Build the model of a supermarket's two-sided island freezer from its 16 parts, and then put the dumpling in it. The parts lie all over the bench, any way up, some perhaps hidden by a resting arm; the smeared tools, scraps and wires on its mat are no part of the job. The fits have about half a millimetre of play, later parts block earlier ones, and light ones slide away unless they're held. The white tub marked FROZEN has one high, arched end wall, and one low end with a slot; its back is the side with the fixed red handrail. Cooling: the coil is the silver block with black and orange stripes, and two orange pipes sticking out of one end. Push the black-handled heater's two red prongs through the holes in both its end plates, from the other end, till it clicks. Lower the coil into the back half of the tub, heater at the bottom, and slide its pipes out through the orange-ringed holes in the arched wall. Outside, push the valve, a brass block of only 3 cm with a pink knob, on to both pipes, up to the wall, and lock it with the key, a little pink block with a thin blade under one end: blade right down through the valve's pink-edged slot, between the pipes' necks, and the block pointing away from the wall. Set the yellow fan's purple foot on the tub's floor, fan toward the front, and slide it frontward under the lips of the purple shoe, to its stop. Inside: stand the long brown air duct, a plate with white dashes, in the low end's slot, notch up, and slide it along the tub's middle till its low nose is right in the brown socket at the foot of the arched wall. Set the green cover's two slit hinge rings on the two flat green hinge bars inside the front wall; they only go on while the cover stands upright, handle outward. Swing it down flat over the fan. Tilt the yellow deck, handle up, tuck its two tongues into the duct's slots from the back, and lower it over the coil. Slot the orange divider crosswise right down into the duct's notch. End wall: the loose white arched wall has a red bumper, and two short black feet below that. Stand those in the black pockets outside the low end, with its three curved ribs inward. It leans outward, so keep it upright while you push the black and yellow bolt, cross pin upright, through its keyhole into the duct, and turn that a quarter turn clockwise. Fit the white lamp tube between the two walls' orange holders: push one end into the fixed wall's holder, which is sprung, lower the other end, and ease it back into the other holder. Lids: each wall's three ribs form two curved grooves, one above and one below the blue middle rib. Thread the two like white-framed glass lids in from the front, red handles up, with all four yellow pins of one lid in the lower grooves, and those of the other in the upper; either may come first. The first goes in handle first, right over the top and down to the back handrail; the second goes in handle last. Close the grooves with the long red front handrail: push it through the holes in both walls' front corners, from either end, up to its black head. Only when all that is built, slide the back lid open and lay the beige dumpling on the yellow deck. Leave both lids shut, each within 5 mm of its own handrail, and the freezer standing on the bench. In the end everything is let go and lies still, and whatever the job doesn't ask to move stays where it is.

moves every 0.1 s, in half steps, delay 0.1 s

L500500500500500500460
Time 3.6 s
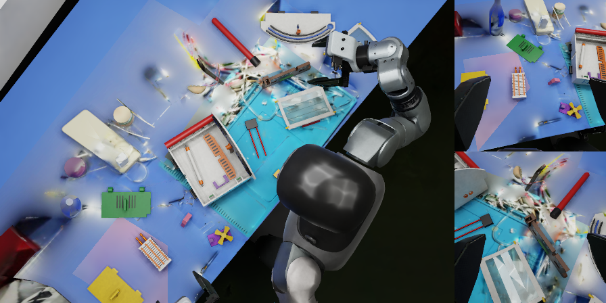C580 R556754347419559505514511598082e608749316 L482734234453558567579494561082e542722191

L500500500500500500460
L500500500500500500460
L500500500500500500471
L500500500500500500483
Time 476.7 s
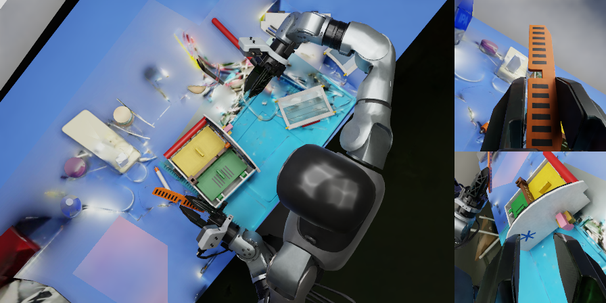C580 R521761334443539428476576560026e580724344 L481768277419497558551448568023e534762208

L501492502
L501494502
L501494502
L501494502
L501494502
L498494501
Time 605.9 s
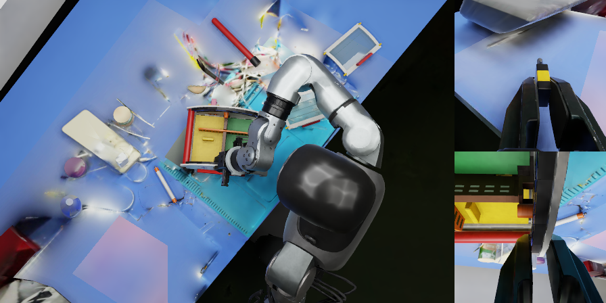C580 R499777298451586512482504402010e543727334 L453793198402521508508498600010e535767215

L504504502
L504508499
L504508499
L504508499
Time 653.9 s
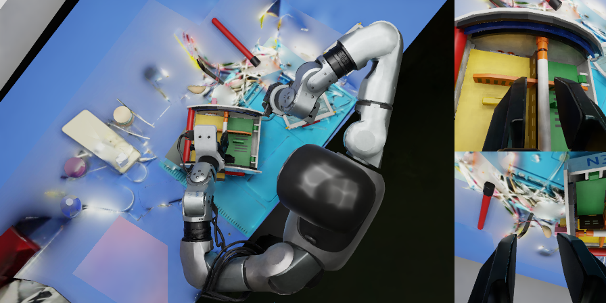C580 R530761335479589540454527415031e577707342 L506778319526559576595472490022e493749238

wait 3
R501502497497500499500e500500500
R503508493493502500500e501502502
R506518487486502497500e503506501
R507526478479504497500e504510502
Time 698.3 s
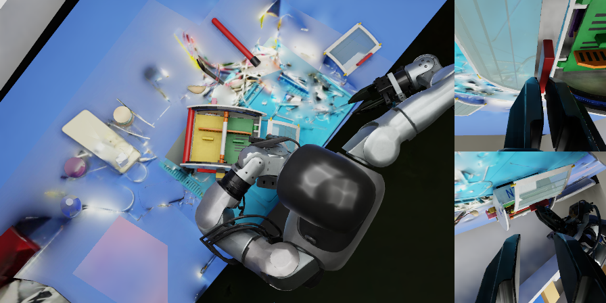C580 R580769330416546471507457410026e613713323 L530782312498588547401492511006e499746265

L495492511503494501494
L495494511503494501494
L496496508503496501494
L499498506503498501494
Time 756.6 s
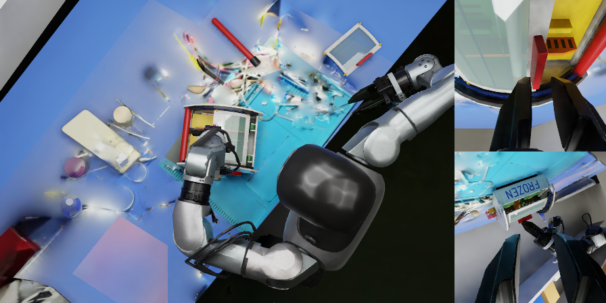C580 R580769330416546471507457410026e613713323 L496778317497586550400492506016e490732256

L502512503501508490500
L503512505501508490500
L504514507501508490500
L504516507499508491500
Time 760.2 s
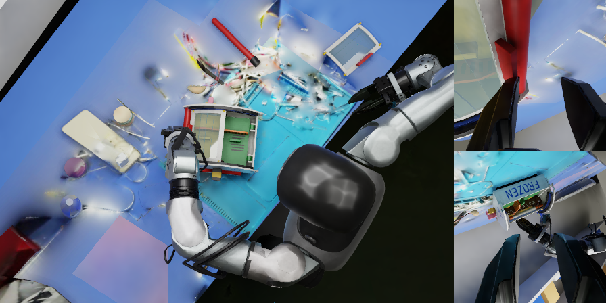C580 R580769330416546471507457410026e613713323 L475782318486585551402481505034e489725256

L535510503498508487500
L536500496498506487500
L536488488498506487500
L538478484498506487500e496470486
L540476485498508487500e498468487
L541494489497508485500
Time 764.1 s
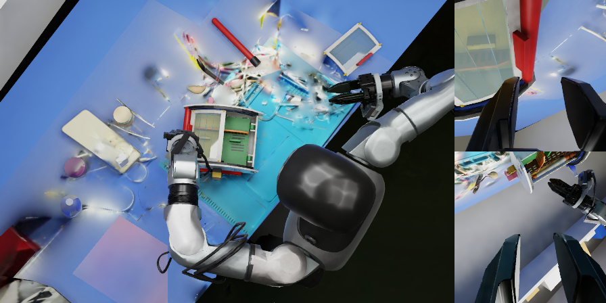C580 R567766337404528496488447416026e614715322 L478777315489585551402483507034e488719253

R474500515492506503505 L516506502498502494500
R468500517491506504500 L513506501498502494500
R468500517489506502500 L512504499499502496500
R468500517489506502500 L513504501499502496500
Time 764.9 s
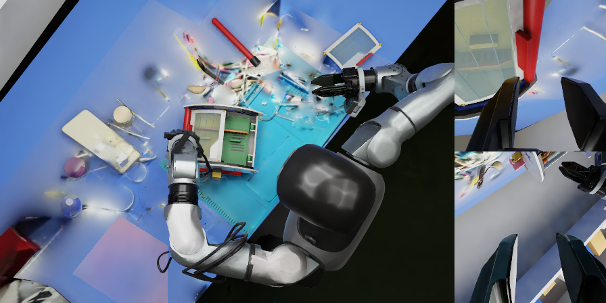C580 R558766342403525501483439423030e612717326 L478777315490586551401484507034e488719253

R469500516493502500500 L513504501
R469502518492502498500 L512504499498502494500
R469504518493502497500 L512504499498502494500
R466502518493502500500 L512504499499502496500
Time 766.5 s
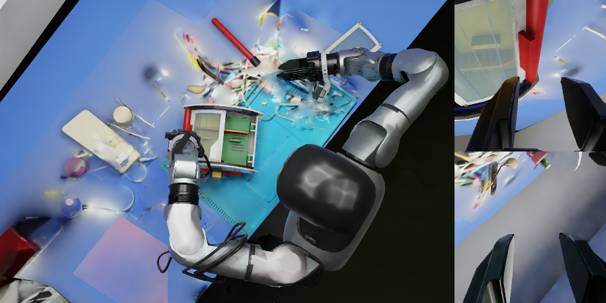C580 R539771354406534501474431433035e604722333 L479777315490586551401484507034e488719253

R470502520500502493500 L507502500
R471502522501502490500 L506502501
R469502523501502490500 L507502500
R469502523501502490500 L507502500
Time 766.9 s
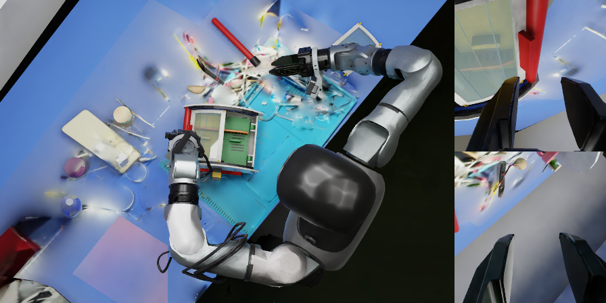C580 R535772356408539502470431434035e602724335 L479777315490586551401484507034e488719253

R469502523502502492500 L506502501
R470502520501502490500 L506502501
R473500518500500493500 L506502501
R473500518502500492500 L506502501
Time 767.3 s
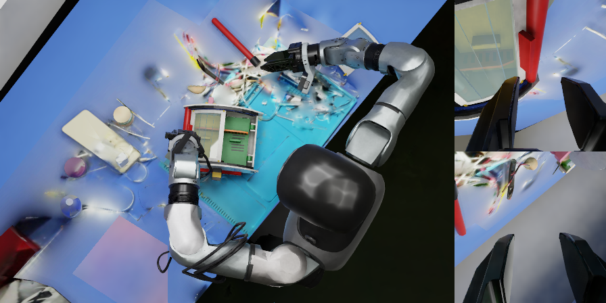C580 R530774360411546503463433435035e599726337 L479777315490586551401485507034e488719253

R474502522505502489500 L506502501
R472502523506502487500 L506502501
R472504523506502487500 L506502501
R472504523506502487500 L504502499
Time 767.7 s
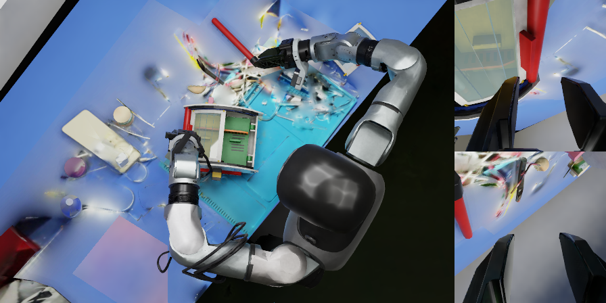C580 R526776363415553504457436436035e596728338 L479778315491586551401485507034e488719253

R476500521507502488500
R477500523507502486500
R475502524509504484500
R473504525508504483500
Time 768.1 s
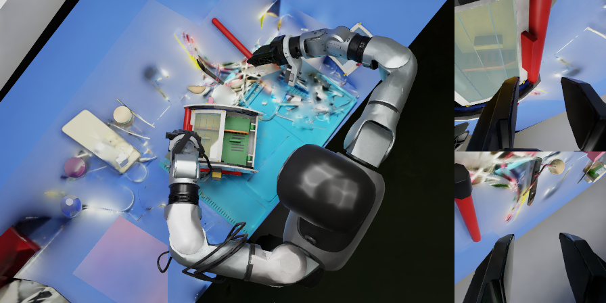C580 R523779366421561507450442436035e592730340 L479778315491586551401485508034e488719253

R474504527509504482500
R480496521507502488500
R486498522510504486500
R482500524511506483500
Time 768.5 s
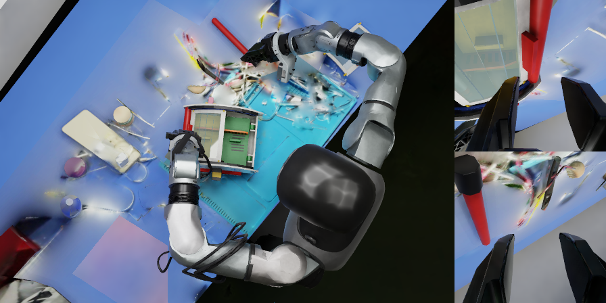C580 R520782369429569510442450436035e587731341 L479778315491586551401485508034e488719253

R477500527512506482500
R484498523510504486500
R488498522512506485500
R487496521512506485500
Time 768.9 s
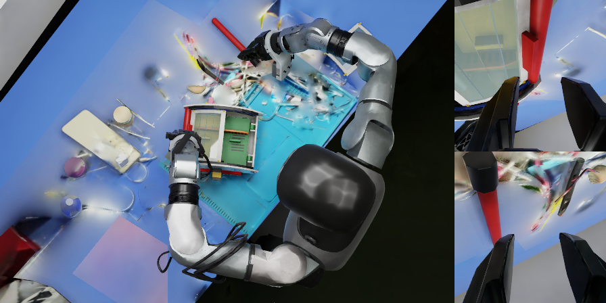C580 R519785372438577516434460436035e583732342 L479778315491586551401485508034e488719253

R484496520512506485500
R487494521512504485500
R491494518512504485500
R492492517511504488500
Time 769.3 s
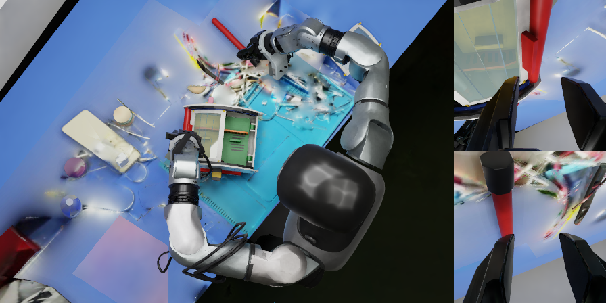C580 R519787374449583521428472437035e579733343 L479778315491586551401485507034e488719253

R491492516511504491500
R489488517510504493500
R488486515510502493500
R487486513510502493500
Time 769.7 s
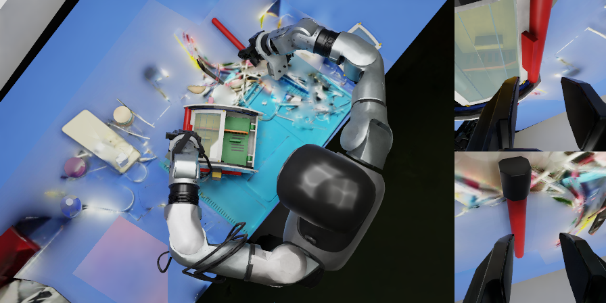C580 R520790375458587525424481438035e576734343 L479778315491586551401485507034e488719253

R486482512509500499500
R488482511507500500500
R489480512509500499500
R489482512509502496500
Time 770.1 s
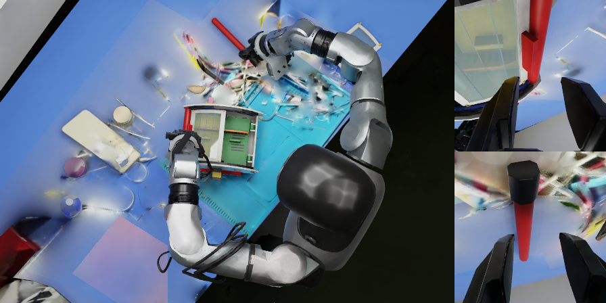C580 R521791376462588528422486439035e575734343 L479778315491586551401485507034e488719253

R486482512509502499500
R485482510509502499500
R488482511509500499500
R487482509508500497500
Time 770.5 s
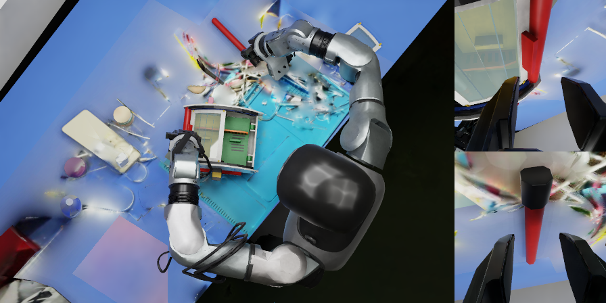C580 R522792376468589531421493440035e574734343 L479778315491586551401485507034e488719253

R485482510508500497500
R486482512508502497500
R486482512507500500500
R484480508507500503500
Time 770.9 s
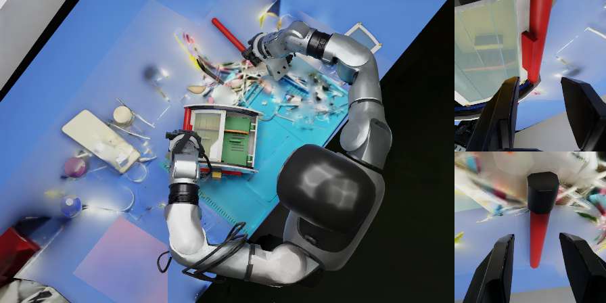C580 R523793377473590533420498440035e573735343 L479778315491586551401485507034e488719253

R481478508506498506500
R478476507504498507500
R478476507504498507500
R481476508504498507500
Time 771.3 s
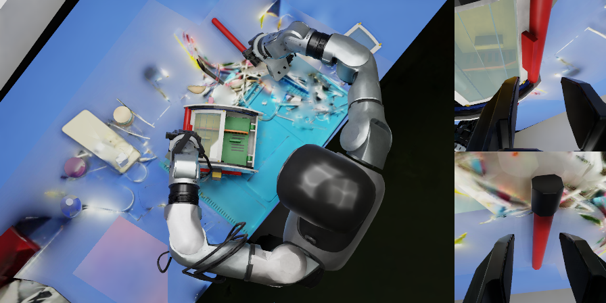C580 R523793377475591534419499441035e573735343 L479778315491586551401485507034e488719253

R478476507504498507500
R478476507504498507500
R479476509504498507500
R479476509506498508500
R479476509506498508500
R478476507506498508500
R479476509504498507500
R481476508504498507500
R481476508504500507500
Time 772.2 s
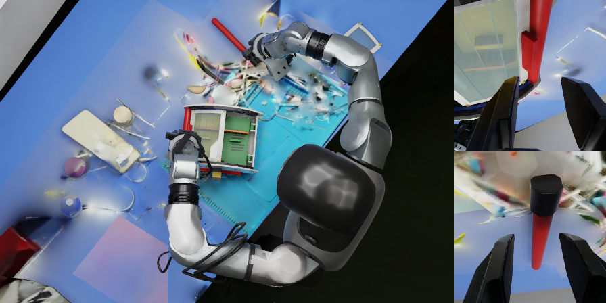C580 R523793377474590534420499441035e573735343 L479778315491586551401485507034e488719253

R483478507504498507500
R484480506503500505500
R484482506503500505500
R487484506
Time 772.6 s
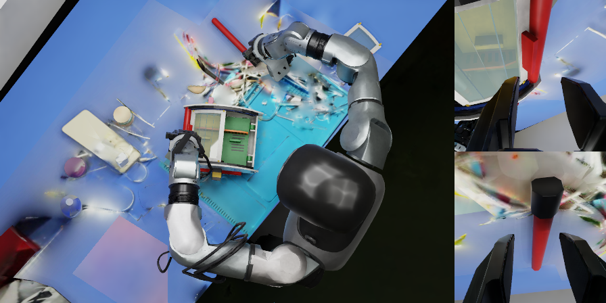C580 R524793377475591534420500440035e573735343 L479778315491586551401485507034e488719253

R486484504503498505500
R483480507502498506500
R480478506503498508500
R480478506504498507500
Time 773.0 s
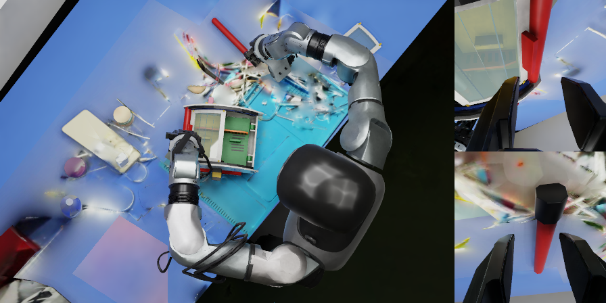C580 R524794376476591534419500441035e573735343 L479778315491586551401485507034e488719253

R477476506504498507500
R478476507504500507500
R481478508503500508500
R479478509503498508500
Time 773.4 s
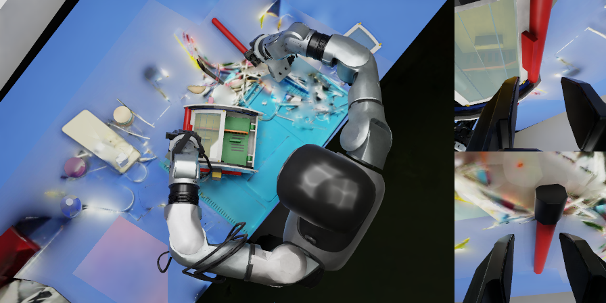C580 R524794376476591534420501441035e573735343 L479778315491586551401486507034e488719253

R478478507503498508500
R480478506504498507500
R478476507504498507500
R477476506504498507500
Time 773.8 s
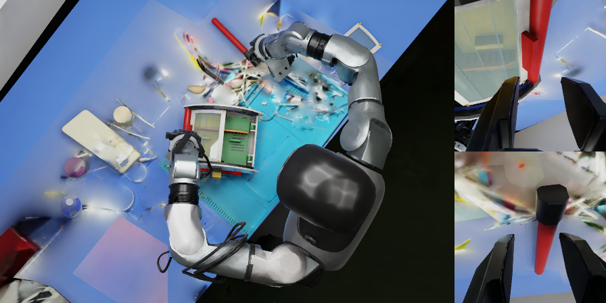C580 R524794376476591533419500441035e573735343 L479778315491586551401486507034e488719253

R478476507504498507500
R478476507504498507500
R480476506504498507500
R478476507504498507500
R478476507504498507500
R479476509504500507500
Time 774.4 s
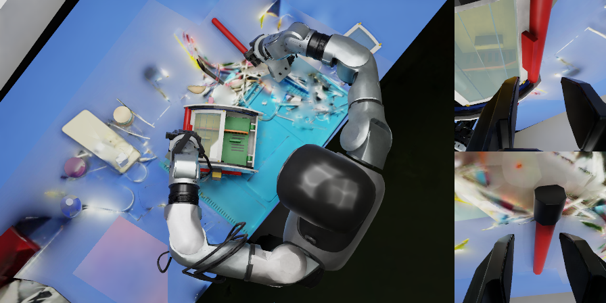C580 R524794376476591533420500441035e573735343 L479778315491586551401486507034e488719253

R478476507504500507500
R472474512507498510500
R462472516506498513500
R457470519509498513500
R460470519509498513500
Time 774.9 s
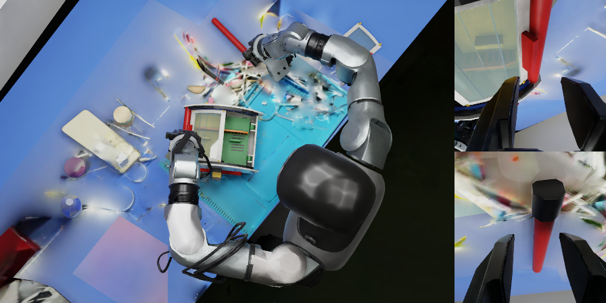C580 R523794377475591534419500441035e573735343 L479778315491586551401486507034e488719253

R464472519509498513500
R463472517508498512500
R465474516507498510500
R469478516507498507500
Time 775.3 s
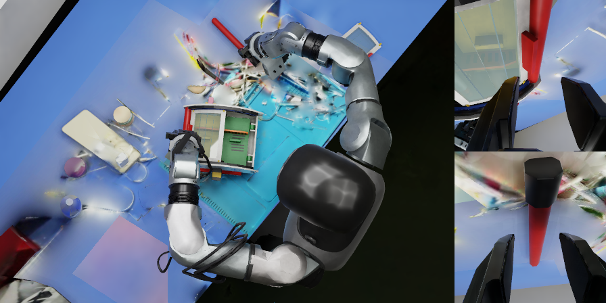C580 R520793378472589536420498441035e570736343 L479778315491586551401486507034e488719253

R476484514507498507500
R474484512506498508500
R474484512506498508500
R477484513504498507500
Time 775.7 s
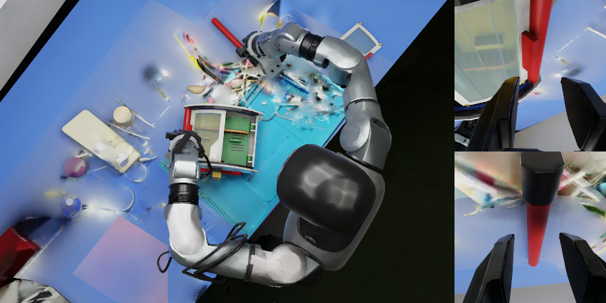C580 R519794379471588537420498440035e569736342 L479778315491586551401486507034e488719253

R474482512504498507500
R474480512504498507500
R476482511504498507500
R476482511506498508500
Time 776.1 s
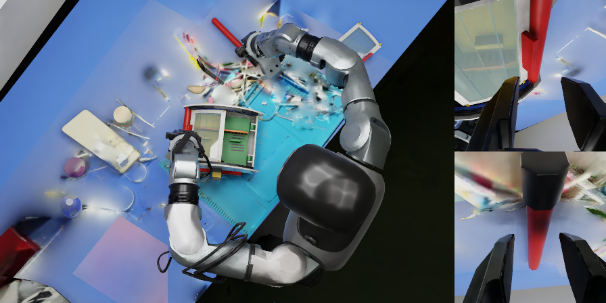C580 R519796380471589536420499440035e567737342 L479778315491586551401486507034e488719253

R474482512506498508500
R474482512506498508500
R476484511504498507500
R473482511504498507500
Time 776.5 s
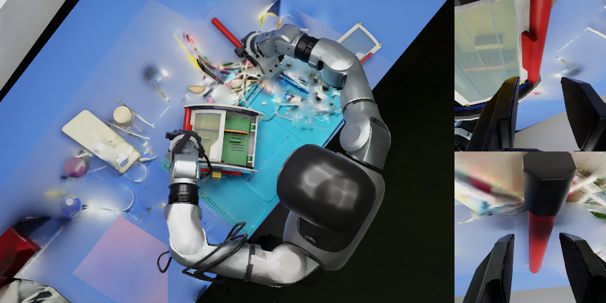C580 R518798380471588537420498440035e566738341 L479778315491586551401486507034e488719253

R473482511504498507500
R476482511504498507500
R478480510504498507500
R478476510504498507500
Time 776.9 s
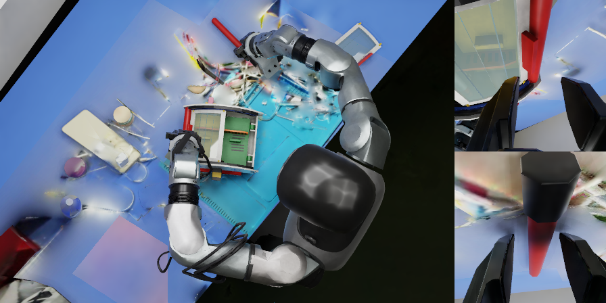C580 R518799381471589537420498441035e565738341 L479778315491586551401486507034e488719253

R477474508504498507500
R476474507504498507500
R476476507504498507500
R476476507504498507500
R476476507504498507500
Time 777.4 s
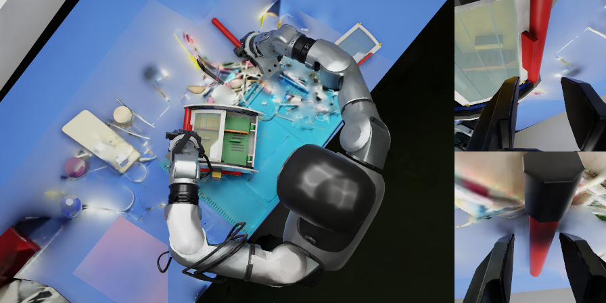C580 R518799381471588537419498441035e564738341 L479778315491586551401486507034e488719253

R477474508504498507500
R477474508504496507500
R484482506503498505500
R486484504
